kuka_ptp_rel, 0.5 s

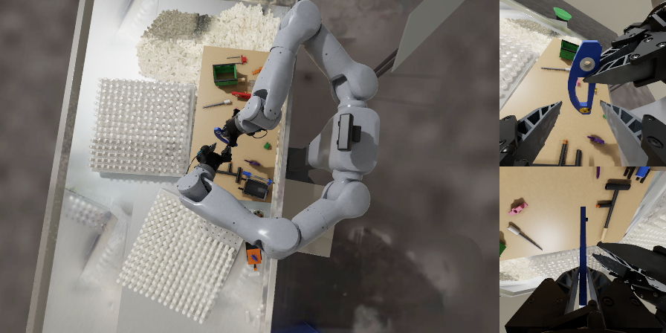R joints 24 -58 -4 -109 -12 -4 74, 459 0 288, 58 16 -80, 3 98 21, 10. L joints 155 58 -143 -67 -87 26 -75, 457 41 255, -21 -74 -64, -92 -7 39, 62. Camera 334 175 1167, 1 -7 -100, -99 -10 0

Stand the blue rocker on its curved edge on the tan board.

R: PTP_REL {A1 7.03, A2 19.47, A3 -2.37, A4 -4.21, A5 3.42, A6 -15.87, A7 -1.95}
R: GRIP(0.0)
L: PTP_REL {A1 -0.66, A2 -0.26, A3 0.44, A4 1.71, A5 0.78, A6 -0.10, A7 -2.46}
L: GRIP(62.9)
